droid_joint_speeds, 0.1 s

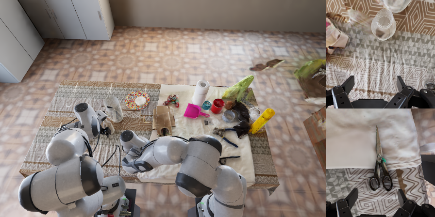R joints 68 23 -6 -125 4 147 163, 267 197 51, 0 0 -100, -97 26 -1, 84. L joints 20 -18 -1 -158 0 140 11, 358 423 147, 0 0 -100, 13 -99 0, 88. Camera -101 3 1229, 54 2 -84, 5 -100 1

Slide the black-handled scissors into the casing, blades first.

[0.15, 0.02, -0.13, -0.01, 0.08, 0.02, -0.06, 0.05, 0.00, 0.00, 0.00, 0.00, 0.00, 0.00, 0.00, 0.00]
